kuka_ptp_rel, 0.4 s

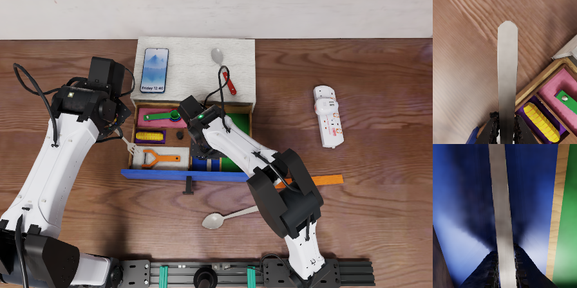R joints 37 123 90 -55 -1 39, 332 -9 28, 2 1 -100, -6 -100 -2, 11. L joints -11 97 88 -66 -19 -52, 370 245 193, 30 29 -91, 70 -71 0, 10. Camera 75 -21 866, 32 -1 -95, -1 -100 1

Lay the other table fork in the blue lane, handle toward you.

R: PTP_REL {A1 -0.02, A2 0.29, A3 0.28, A4 -0.10, A5 0.00, A6 -0.02}
R: GRIP(0.0)
L: PTP_REL {A1 0.00, A2 0.00, A3 -0.08, A4 0.00, A5 0.00, A6 0.00}
L: GRIP(0.0)
